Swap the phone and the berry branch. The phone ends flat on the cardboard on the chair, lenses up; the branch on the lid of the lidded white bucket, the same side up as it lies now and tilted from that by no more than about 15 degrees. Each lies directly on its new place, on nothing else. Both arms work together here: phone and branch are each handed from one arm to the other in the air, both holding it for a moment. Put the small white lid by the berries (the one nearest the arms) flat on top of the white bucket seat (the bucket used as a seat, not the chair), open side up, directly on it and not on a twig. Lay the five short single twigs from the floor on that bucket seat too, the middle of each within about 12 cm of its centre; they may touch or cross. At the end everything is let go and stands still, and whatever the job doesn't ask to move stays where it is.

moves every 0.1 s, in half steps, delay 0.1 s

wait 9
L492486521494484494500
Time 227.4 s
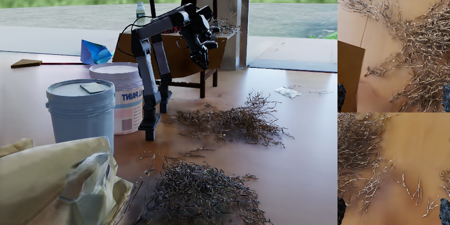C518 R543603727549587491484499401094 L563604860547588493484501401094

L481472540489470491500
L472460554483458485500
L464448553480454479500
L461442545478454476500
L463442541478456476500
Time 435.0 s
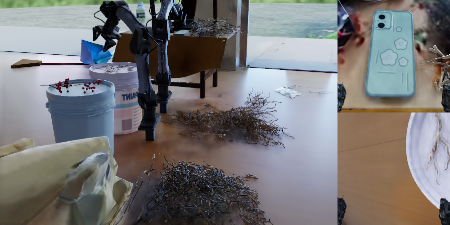C518 R406591812450583525562555444094 L517580943528568567593497464094

R510510497500498494500
R510510497500498494500
R510508497
R508508497
R506506498
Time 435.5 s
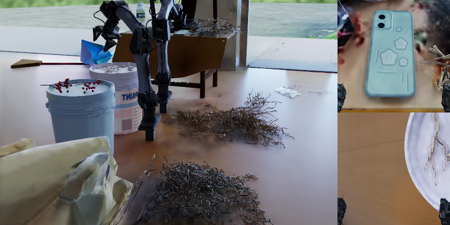C518 R407591812451584525564554445094 L517580943528568567593497464094

R504506500
R502504500
hold
hold
hold
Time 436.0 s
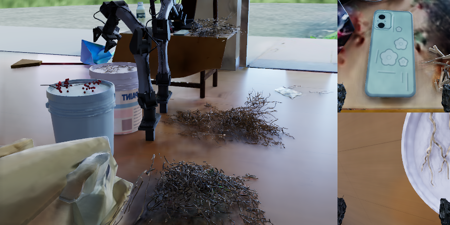C518 R407592811452584524565553445094 L517580943528568567593497464094

hold
hold
hold
hold
hold
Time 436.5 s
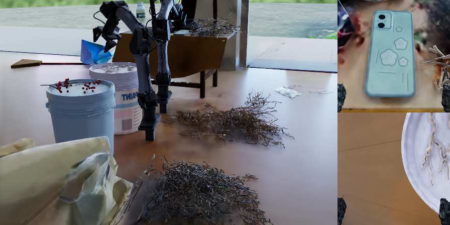C518 R407592811452584524565553445094 L517580943528568567593497464094

hold
hold
hold
hold
hold
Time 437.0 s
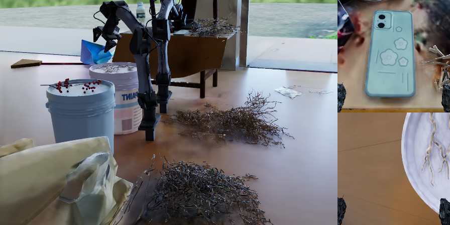C518 R407592811452584524565553445094 L517580943528568567593497464094

done
